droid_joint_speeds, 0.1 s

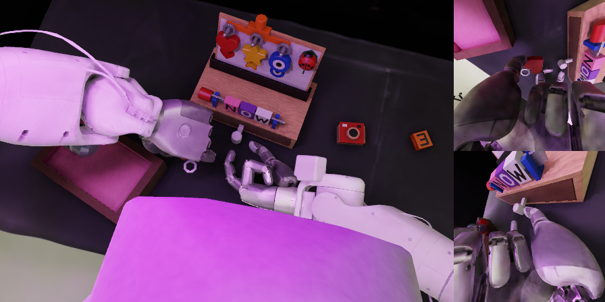R joints 53 -37 -3 88 114 -21 -18, 396 39 44, 81 57 -17, 57 -82 0, 31, tips -49 -75 199, -46 -114 197, -26 -77 97, -6 -78 92, 12 -86 82. L joints 120 -38 -64 106 -127 -24 12, 363 135 92, 18 4 -98, 22 -98 0, 41, tips -49 72 196, -49 126 197, -27 81 95, -5 83 90, 13 89 80. Camera 174 24 794, 27 6 -96, 21 -98 0

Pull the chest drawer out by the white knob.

[0.01, 0.10, 0.01, -0.13, 0.01, -0.03, -0.01, 0.62, 0.000, 0.000, 0.000, 0.000, 0.000, 0.000, 0.000, 0.000, 0.000, 0.000, 0.000, 0.000, 0.000, 0.000, 0.000, 0.00, 0.00, 0.00, 0.00, 0.00, 0.00, 0.00, 1.00, 0.000, 0.000, 0.000, 0.000, 0.000, 0.000, 0.000, 0.000, 0.000, 0.000, 0.000, 0.000, 0.000, 0.000, 0.000]
